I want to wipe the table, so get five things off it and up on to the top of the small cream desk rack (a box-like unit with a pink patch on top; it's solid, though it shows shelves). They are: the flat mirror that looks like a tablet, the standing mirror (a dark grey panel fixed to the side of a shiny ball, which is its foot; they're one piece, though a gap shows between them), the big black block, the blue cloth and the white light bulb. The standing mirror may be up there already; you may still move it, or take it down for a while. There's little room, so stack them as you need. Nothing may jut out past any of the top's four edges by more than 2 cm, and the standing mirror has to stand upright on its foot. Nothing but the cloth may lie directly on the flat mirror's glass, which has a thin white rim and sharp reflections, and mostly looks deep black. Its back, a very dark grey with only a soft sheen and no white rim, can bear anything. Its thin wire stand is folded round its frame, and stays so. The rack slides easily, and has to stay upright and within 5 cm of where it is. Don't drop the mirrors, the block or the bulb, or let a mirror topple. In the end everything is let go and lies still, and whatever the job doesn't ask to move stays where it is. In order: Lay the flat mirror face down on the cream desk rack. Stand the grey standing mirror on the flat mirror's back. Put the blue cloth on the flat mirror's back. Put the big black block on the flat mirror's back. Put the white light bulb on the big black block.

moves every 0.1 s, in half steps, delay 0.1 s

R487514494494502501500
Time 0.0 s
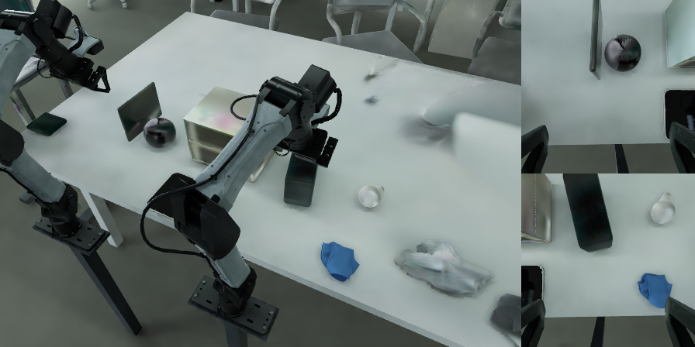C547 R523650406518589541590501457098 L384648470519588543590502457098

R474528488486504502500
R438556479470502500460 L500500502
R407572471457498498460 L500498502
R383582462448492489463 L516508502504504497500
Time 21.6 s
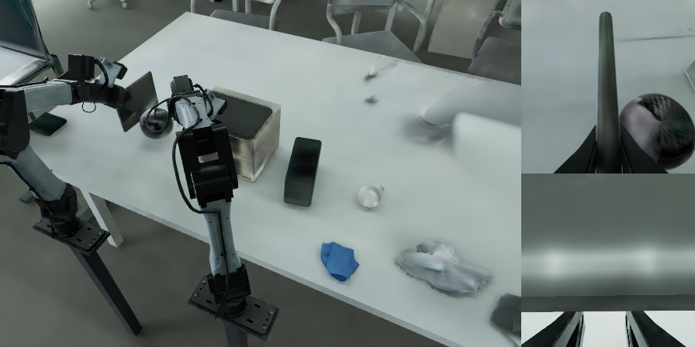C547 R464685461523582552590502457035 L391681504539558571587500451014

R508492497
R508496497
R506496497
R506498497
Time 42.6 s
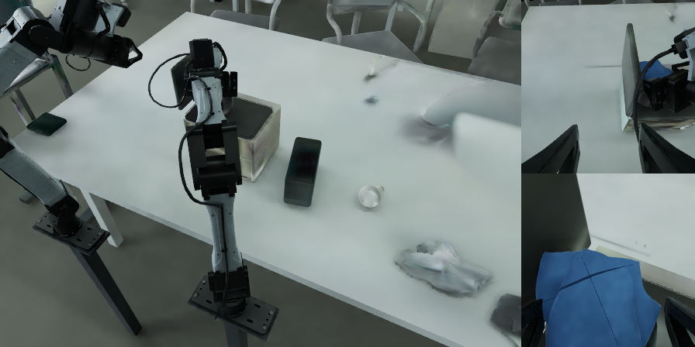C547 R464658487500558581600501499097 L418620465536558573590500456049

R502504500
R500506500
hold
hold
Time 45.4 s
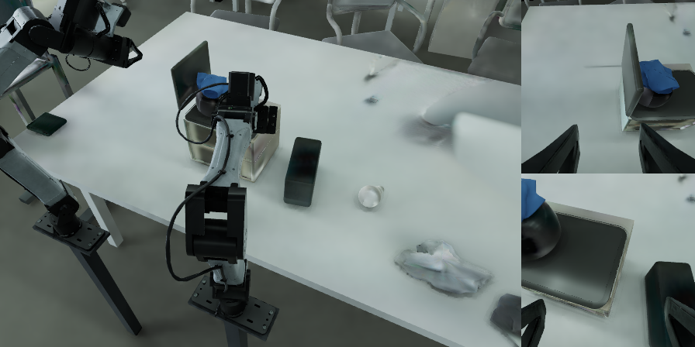C547 R495658446512560579599500485097 L418620465536558573590500456049

R601564443514496496500
R602570451514496496500
R603572459515496494500
R585572476512496496500
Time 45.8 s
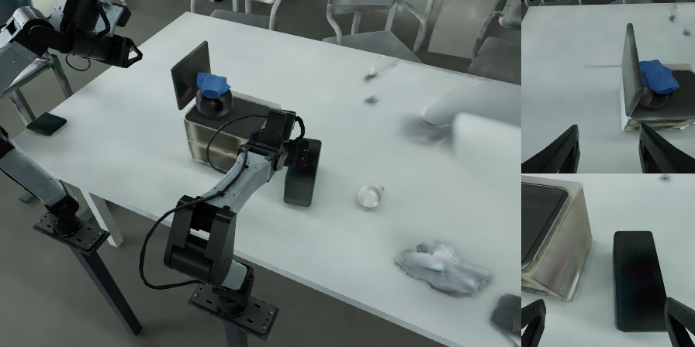C547 R515674433518560578597500477097 L418620465536558573590500456049

R569572488510496497500
R539556506508492499500
R520546509504490501500
R506518511506490501500
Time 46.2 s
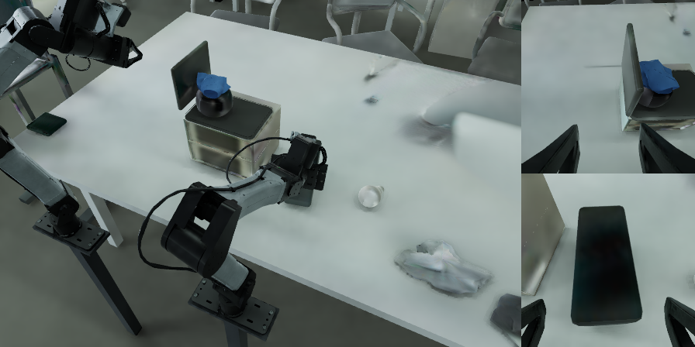C547 R526687429521560577597500474097 L418620465536558573590500456049

R501506510506492501500
R501506506504494501500
R498512502502494502500
R498514500501494504500
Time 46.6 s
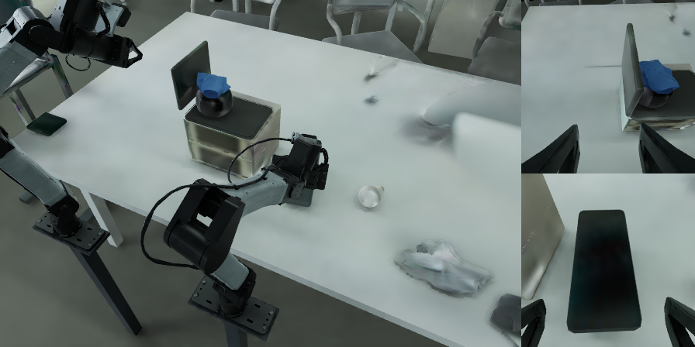C547 R527686430521557579597499475097 L418620465536558573590500456049

R498514500499494504500
R498510500499496504500
R498506500
hold
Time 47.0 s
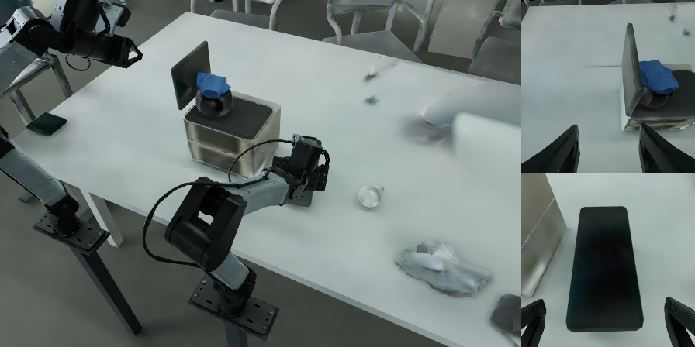C547 R526687430519558579597500477097 L418620465536558573590500456049

hold
hold
hold
hold
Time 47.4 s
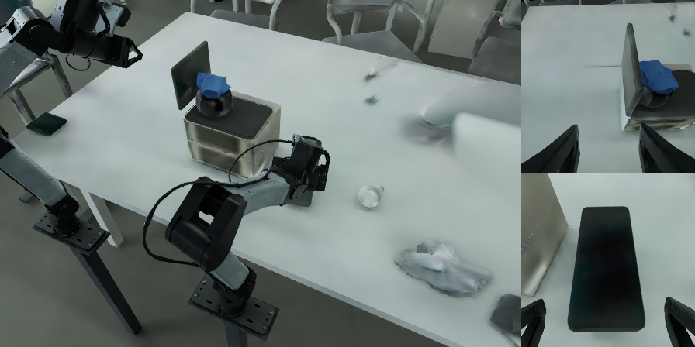C547 R526687430518558579597501477097 L418620465536558573590500456049

R505504509502500498500
R509508517506500497500
R513528531505502495500
R512542541507502495500
R511556545506502497500
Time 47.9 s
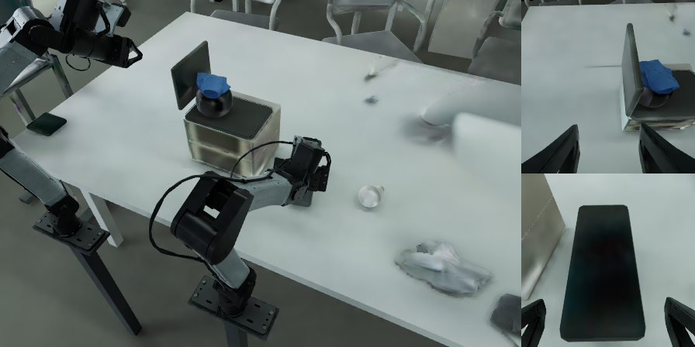C547 R528691432518558580597501478097 L418620465536558573590500456049

R509558547504502497500
R508544541
R509534533504504497500
R505516523504504497500
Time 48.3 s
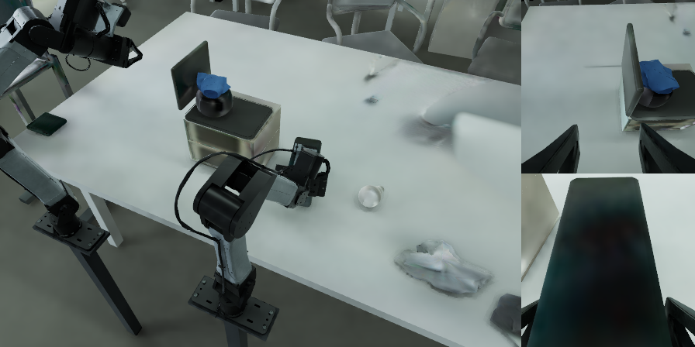C547 R528703438516559579598502479097 L418620465536558573590500456049

R504506516504506497500
R502496512504506497500
R501496510
R499500506
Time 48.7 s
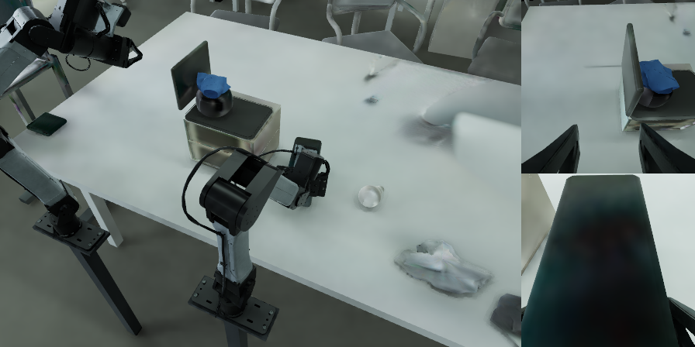C547 R529704440516558580598501479097 L418620465536558573590500456049

R499502504
R499502504
hold
R500502500498502500460
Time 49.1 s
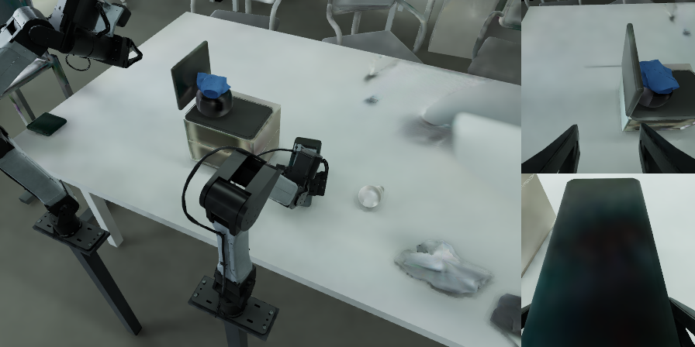C547 R529704440517557580598501478097 L418620465536558573590500456049

R502502500498502500460
R500502500498500500460
R500502500498500500460
R500502500498500500460
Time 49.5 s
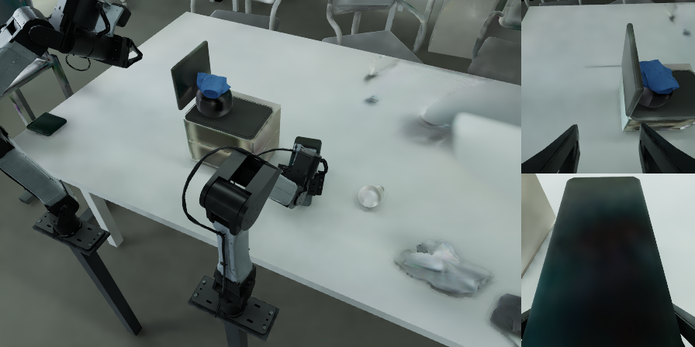C547 R529704440518557580597501478085 L418620465536558573590500456049

R500502498
R497504496
R497492494494500503490
R495480491493500505490
R497454492494500503490
R497430494496500501490
R498426498502500500490
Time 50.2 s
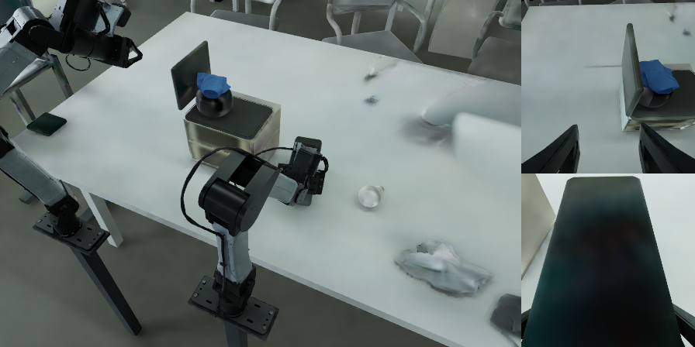C547 R529703440517560578597502477085 L418620465536558573590500456049

R503424506507500495490
R506428513513498494490
R506432515515498492490
R507432517515498492490
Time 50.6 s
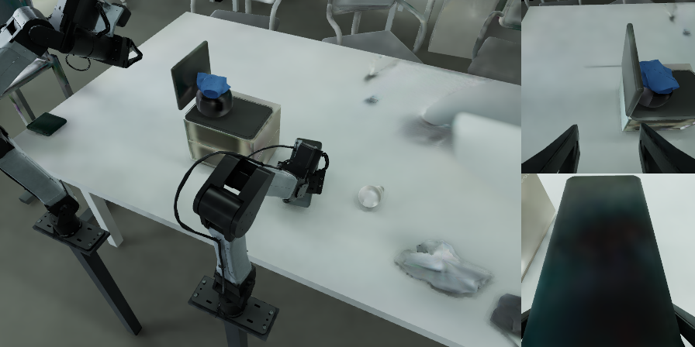C547 R528702438517564575597502476085 L418620465536558573590500456049

R507432517515498492490
R507432517515498492490
R507434517517498491490
R507436517517498491490
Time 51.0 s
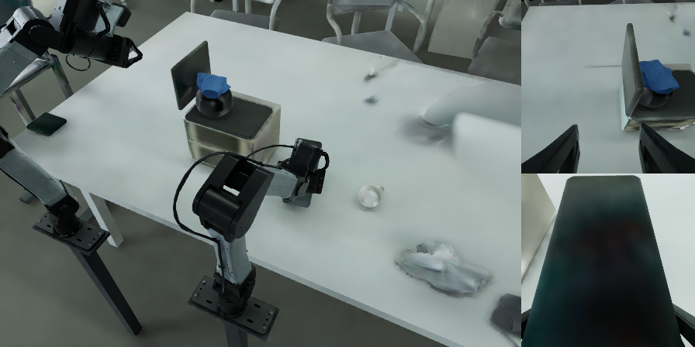C547 R528701437516565574597503476085 L418620465536558573590500456049

R509440523519496489490
R512442527519496489490
R512450525519496489490
R509464519515496492490
